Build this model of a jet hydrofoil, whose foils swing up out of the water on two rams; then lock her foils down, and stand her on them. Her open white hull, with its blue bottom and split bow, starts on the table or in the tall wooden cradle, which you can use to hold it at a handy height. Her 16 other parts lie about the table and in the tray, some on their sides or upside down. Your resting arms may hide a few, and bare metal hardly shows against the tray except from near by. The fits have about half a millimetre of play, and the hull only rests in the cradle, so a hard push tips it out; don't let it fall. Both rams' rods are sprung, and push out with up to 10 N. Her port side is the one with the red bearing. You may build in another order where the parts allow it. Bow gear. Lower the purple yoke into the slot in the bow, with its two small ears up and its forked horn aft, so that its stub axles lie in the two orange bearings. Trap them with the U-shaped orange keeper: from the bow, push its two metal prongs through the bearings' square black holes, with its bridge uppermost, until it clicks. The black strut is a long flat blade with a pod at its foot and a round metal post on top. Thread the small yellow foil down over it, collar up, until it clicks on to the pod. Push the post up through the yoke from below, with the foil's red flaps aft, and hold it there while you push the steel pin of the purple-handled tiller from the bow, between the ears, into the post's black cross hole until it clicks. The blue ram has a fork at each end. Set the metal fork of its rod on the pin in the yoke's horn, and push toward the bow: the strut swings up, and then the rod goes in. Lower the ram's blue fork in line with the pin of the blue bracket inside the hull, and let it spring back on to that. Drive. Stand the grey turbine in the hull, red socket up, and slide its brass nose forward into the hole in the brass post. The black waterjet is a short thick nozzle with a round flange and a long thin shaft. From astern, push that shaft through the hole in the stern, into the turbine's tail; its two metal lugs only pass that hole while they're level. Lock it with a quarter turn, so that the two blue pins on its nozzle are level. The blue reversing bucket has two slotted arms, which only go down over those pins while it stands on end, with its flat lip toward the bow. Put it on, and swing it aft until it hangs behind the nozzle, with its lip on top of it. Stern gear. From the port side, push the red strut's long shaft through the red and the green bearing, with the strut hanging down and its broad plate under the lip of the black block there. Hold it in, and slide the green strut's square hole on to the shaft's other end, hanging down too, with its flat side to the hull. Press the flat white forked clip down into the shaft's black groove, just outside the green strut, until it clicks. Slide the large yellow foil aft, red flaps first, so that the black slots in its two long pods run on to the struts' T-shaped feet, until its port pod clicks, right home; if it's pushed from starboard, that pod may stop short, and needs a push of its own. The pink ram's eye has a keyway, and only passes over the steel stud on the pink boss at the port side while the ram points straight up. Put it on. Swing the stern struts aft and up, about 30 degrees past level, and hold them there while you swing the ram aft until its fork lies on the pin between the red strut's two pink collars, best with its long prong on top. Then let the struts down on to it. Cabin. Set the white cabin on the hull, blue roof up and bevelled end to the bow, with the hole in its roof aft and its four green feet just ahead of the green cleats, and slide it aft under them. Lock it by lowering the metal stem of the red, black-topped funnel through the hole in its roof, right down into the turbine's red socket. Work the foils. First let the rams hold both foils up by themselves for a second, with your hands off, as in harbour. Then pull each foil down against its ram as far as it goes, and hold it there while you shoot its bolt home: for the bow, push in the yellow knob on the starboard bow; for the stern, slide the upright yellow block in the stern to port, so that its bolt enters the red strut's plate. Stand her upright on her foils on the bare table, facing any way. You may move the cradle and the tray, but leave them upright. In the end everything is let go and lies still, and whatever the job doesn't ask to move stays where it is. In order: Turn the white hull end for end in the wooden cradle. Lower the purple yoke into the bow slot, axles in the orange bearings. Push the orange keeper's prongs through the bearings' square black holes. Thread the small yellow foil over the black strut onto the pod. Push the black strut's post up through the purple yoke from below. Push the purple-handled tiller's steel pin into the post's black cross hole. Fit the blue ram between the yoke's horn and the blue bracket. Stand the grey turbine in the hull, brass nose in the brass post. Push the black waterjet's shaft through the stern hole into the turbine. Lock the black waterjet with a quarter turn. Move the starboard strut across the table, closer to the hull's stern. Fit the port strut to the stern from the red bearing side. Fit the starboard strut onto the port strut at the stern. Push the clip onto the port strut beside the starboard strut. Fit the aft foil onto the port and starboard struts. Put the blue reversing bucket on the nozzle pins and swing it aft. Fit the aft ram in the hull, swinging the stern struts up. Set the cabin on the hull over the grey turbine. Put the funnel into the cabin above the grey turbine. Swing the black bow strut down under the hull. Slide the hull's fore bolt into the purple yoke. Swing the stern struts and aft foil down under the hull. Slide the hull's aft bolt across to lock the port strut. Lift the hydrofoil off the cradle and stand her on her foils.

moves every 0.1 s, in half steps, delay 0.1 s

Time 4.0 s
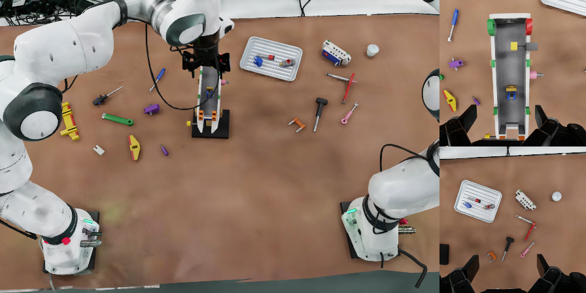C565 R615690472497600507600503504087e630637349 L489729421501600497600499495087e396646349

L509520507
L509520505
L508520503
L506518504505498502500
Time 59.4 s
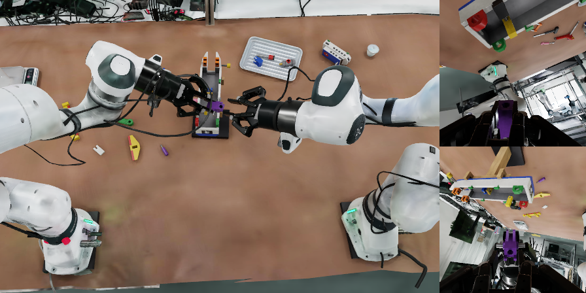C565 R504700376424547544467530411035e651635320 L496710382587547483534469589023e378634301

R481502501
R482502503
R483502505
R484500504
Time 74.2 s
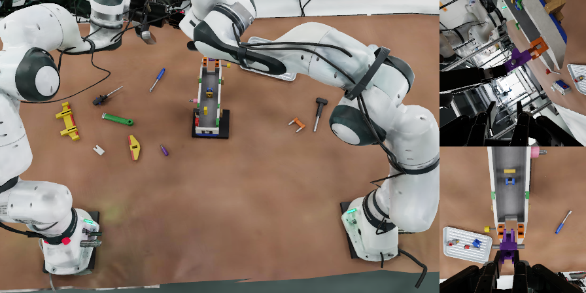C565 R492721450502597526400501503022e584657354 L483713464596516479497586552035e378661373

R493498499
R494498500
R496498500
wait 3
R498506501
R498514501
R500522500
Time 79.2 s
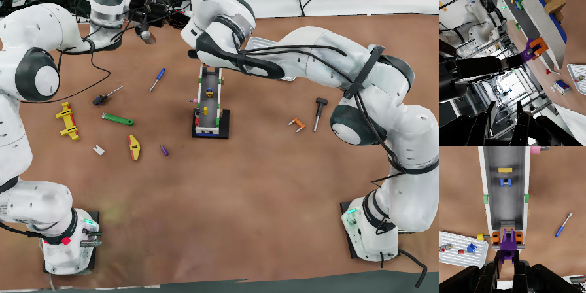C565 R491729449500597526400499503022e584657354 L483713464596516479497586552035e378661373

hold
hold
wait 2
R502500499
R504502500
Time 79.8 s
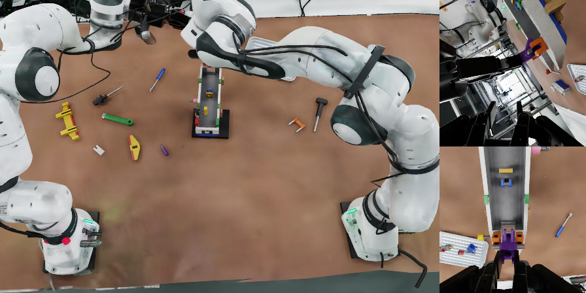C565 R491729449500597526400499503022e584656354 L483713464596516479497586552035e378661373

hold
hold
hold
hold
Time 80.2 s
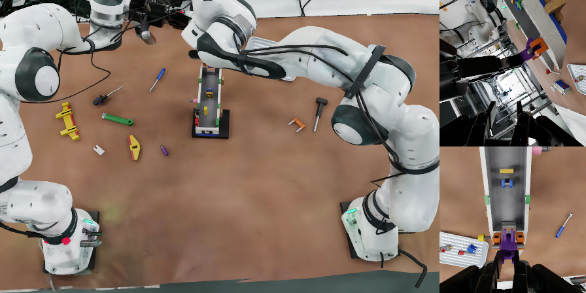C565 R492730449499597526400499503022e584656354 L483713464596516479497586552035e378661373

hold
R501502502
R501504502
R501506502
R501508502
R499508503
R498508501
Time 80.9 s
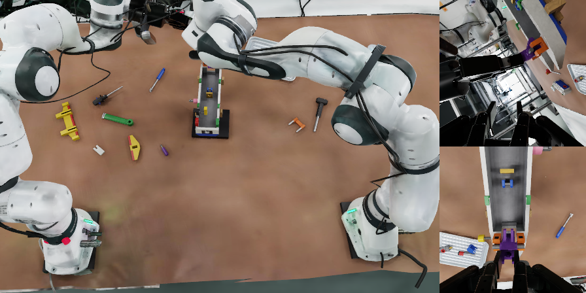C565 R492731449499597526400498503022e584656354 L483713464596516479497586552035e378661373

R498508501
R498508501
R498510501
R500510500
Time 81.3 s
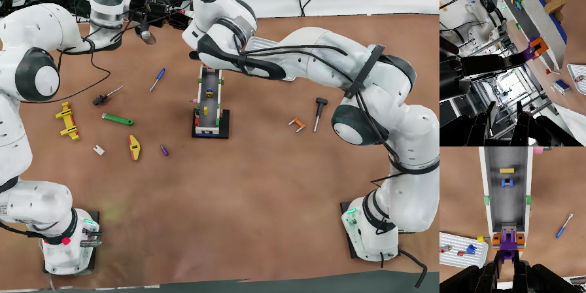C565 R492731449499597526400498503022e584656354 L483713464596516479497586552035e378661373

R500512500
R500512500
R500512500
R499512498
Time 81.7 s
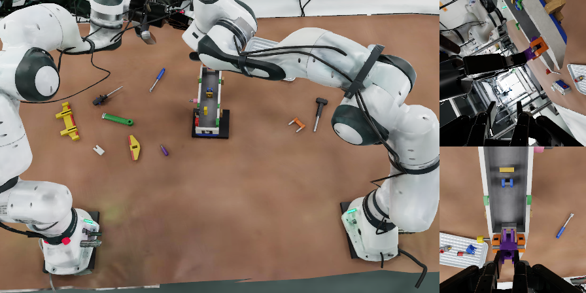C565 R492732449499597526400498503022e584656354 L483713464596516479497586552035e378661373

R499510498
R499510498
R499508498
R499506498
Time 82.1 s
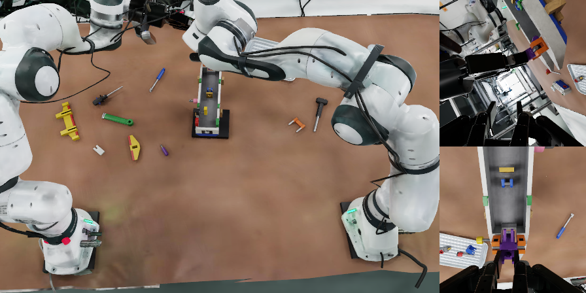C565 R492733449499597526400498503022e584656354 L483713464596516479497586552035e378661373

R499506498
R499506498
R499506498
R499506498
R499504498
R500504500
R500504500
R498504501
R500504500
R500504500
R500504500
R498504501
R500504500
R500504500
R500504500
R498504501
R498504501
R498504501
R498504501
R498504501
R498504501
hold
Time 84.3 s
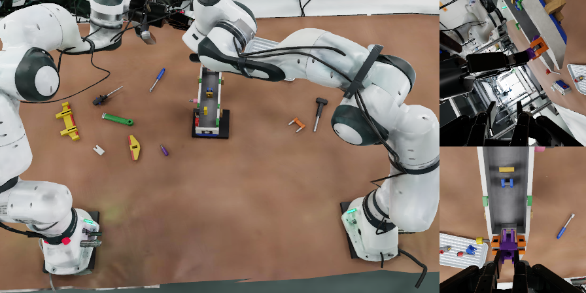C565 R492733449499596526400499503022e584656354 L483713464596516479497586552035e378661373

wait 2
R498498501
R498502501
R498504501
R498506501
R498508501
R498512501
R498514501
R498516501
R498516501
R498516501
R498516501
R498516501
R498516501
R498516501
R498516501
R498516501
R499514503
R498512505
R499512507
R499512509
R499514507
R499516507
R499516507
R499518507
R499518507
R499518507
R499518507
R499518507
R499518507
R499518507
R499518507
R499518507
R497514503503500501490
R497510499504500500490
R497504499509500501490
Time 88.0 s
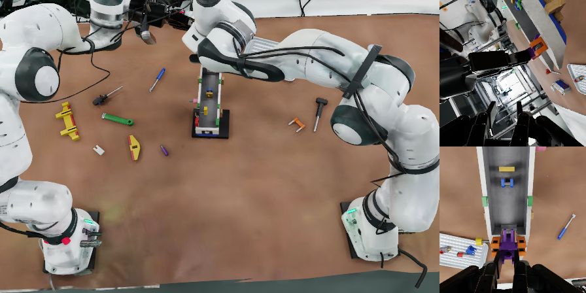C565 R492734449500596526400499503022e584656354 L483713464596516479497586552035e378661373

R497494499513500501490
R499492498516500502490
R501492497516500502490
R501496497512498504490
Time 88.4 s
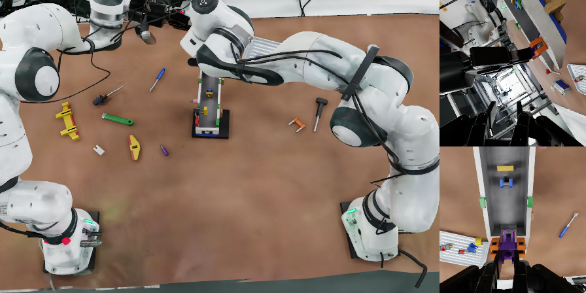C565 R491735449502595531400501504022e583656353 L483713464596516479497586552035e378661373

R502500499509498505490
R502502499505498507490
R500506500503500507490
R500506500502500506490
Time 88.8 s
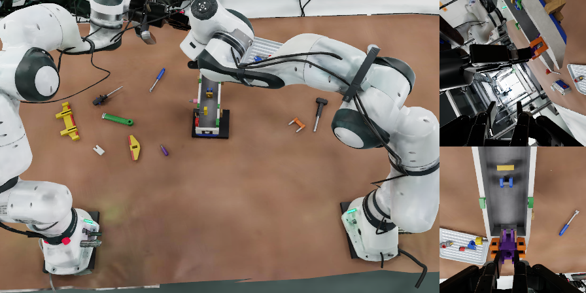C565 R491735449502594534400501503022e584656352 L483713464596516479497586552035e378661373

R500506500
R500506500
R500506500
R500506500
R500506500
R500506500
R500506500
R500506500502500506514
R500506500502500506509
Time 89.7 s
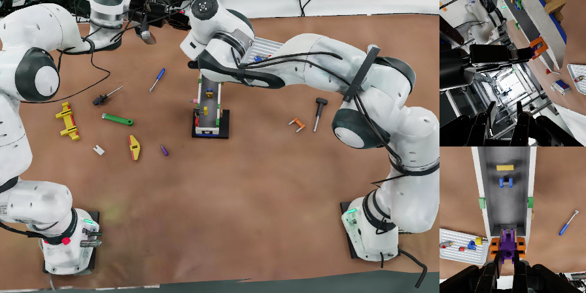C565 R491735449502594534400501503022e584655352 L483713464596516479497586552035e378661373

R500506500502498506509
hold
hold
hold
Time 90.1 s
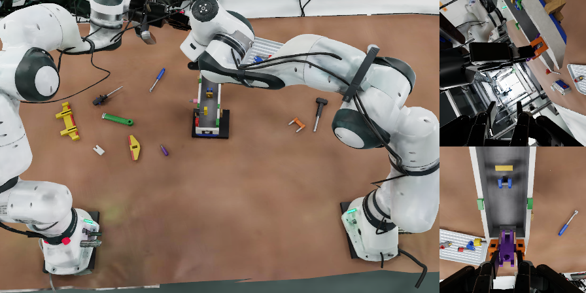C565 R491736449501594534400500503031e584655352 L483713464596516479497586552035e378661373

R504498500
R506498500
R507498497
R507498497
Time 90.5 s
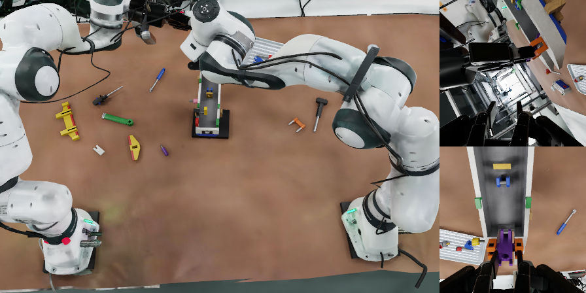C565 R490736449500594535400499503031e584655352 L483713464596516479497586552035e378661373

R507498497
R507498497
R507498497
R507498497
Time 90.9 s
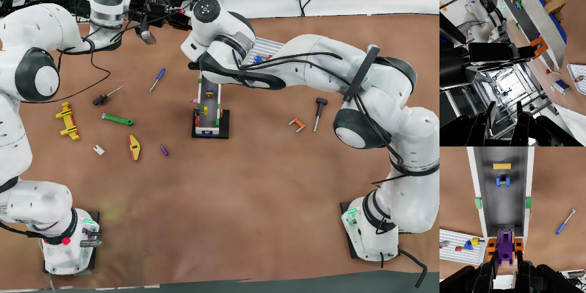C565 R490736449499594535400499502031e584655351 L483713464596516479497586552035e378661373

R510458481497506499500
R510418466497510497500
R529426460496524500500
R545446462497536503500
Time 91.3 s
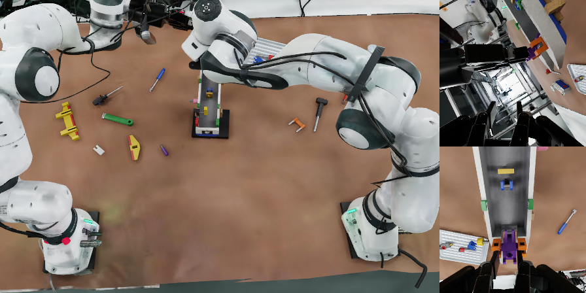C565 R492733447501594534400499505031e586653350 L483713464596516479497586552035e378661373

R560484471498546505500
R572518479498550505500
R578534484498552505500
R576534484498552505500
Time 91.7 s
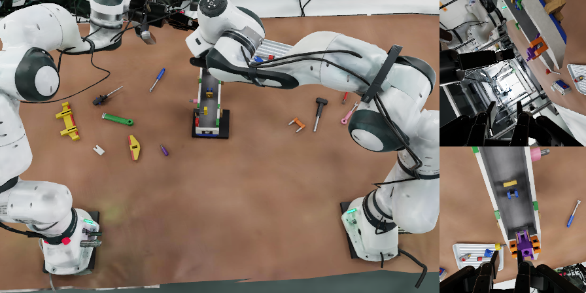C565 R500731442505595530404496528031e590649347 L483713464596516479497586552035e378661373

R570530487501552508500
R567526485501550508500
R565524484502550510500
R565522484502550510500
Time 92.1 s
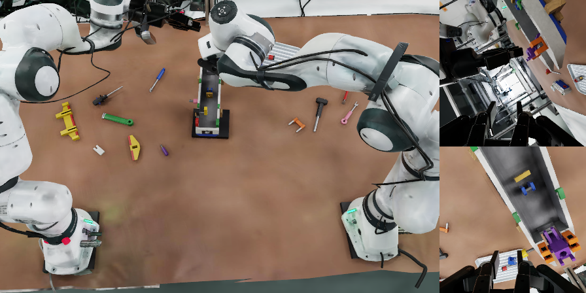C565 R512738439510596526416495554031e594646345 L483713464596516479497586552035e378661373

R564522487502550510500
R564522487502550510500
R564522487502550510500
R561522486503550512500
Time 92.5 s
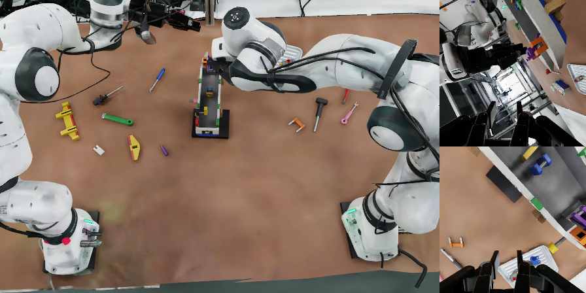C565 R523745437513597521434492574031e598643344 L483713464596516479497586552035e378661373

R559522487503550512500
R559520487503550512500
R559520487501550513500
R557520487501552513500
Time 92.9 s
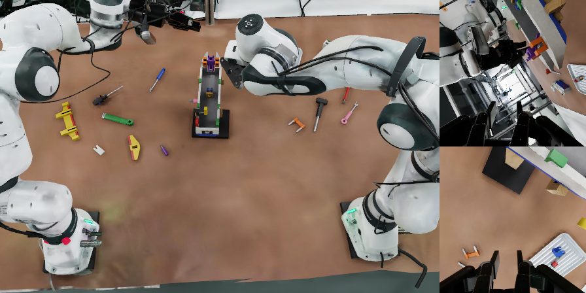C565 R534752434514597517456491589031e603641344 L483713464596516479497586552035e378661373

R557520487501552513500
R555520486499552513500
R553520487499552513500
R552520490500552515500
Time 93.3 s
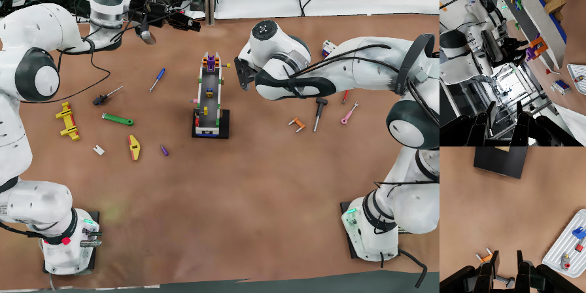C565 R545759431515598513482490598031e607639343 L483713464596516479497586552035e378661373

R553520491500552515500
R553518491500552515500
R555518493500554515500
R554518495500554515500
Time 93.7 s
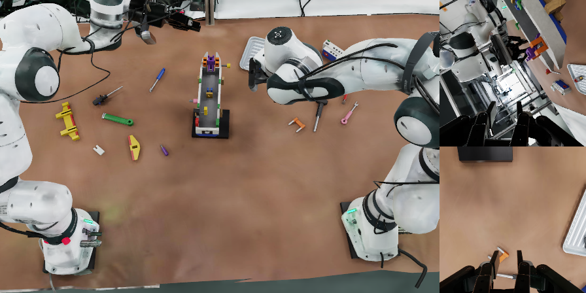C565 R555765427514599508509491599031e611638343 L483713464596516479497586552035e378661373

R555516497500554515500
R555516497500554515500
R554516500500554517500
R554516500502554516500
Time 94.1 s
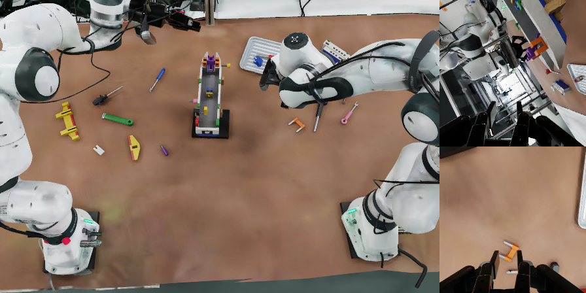C565 R565772424511599503536493593031e615637343 L483713464596516479497586552035e378661373

R555516501502554514500
R554516500502554514500
R549516504502550514500
R542514507502546514500
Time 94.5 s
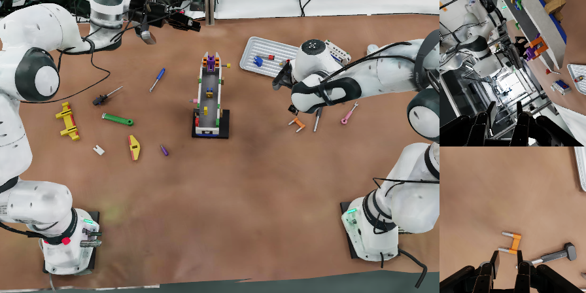C565 R576779421507600500560496580031e618637343 L483713464596516479497586552035e378661373

R534510510501538513500
R518498517502526510500
R503498523503516507500
R492500527505510507500
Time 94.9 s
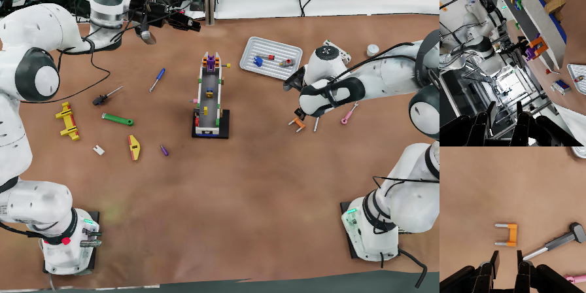C565 R583784418503600498573499568031e619636344 L483713464596516479497586552035e378661373

R489502531505506507500
R491506532506504504500
R492510533
R493512535
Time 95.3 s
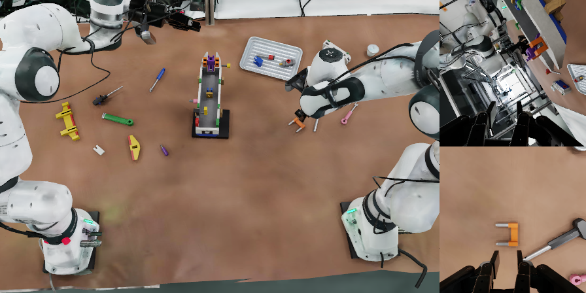C565 R583785417500600498576501565031e619636344 L483713464596516479497586552035e378661373

R494516537504498500500
R492516538
R492510540
R492506540
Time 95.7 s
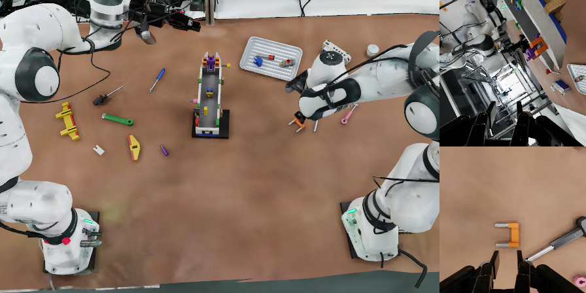C565 R583788417500600498577501564031e617637345 L483713464596516479497586552035e378661373

R493500542
R491496542
R491494542
R489494541
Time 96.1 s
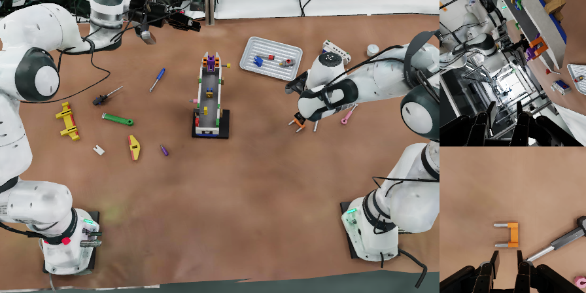C565 R583789417500600498577501564031e616637345 L483713464596516479497586552035e378661373

R489494541
R489494541
R489494541
R489494541
R492496538
R495498530
R497502519
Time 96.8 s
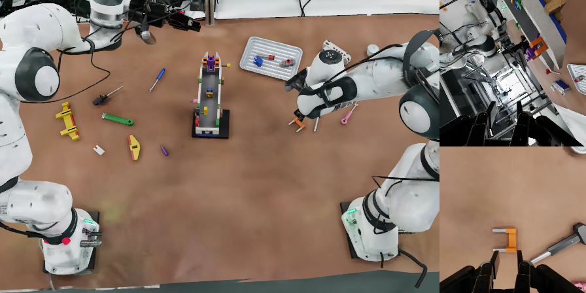C565 R582788420499600500576501565031e615638346 L483713464596516479497586552035e378661373

R499502507
R497500503
R497498503
R497498503
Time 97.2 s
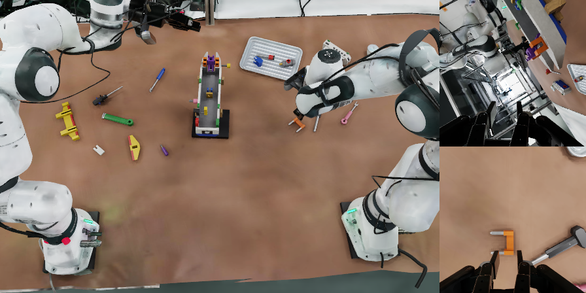C565 R582788422500600500576500565031e614638347 L483713464596516479497586552035e378661373

R497498503
R497498503
R497498503
R497498503
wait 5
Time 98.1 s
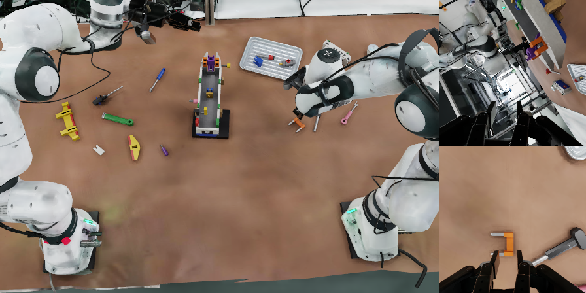C565 R582788422500600501576500565031e614638347 L483713464596516479497586552035e378661373

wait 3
R501520497498502501512
R500542500498502501512
R503542501499500498511
R505550507
